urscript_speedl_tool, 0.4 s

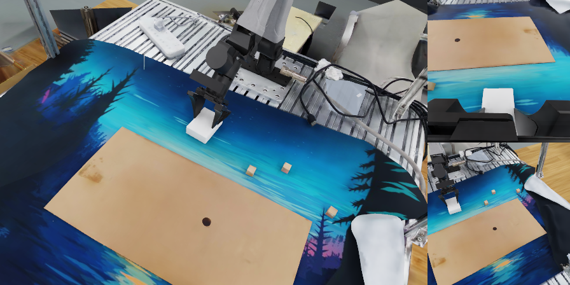R 43 658 571, -39 70 -60, -84 0 54, 56. Camera 680, 8 79 60, 99 -10 0

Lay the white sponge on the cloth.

speedl(in_tool([0.008, 0.001, -0.003, 0.00, 0.02, -0.01]), a=5)
rq_move(1)
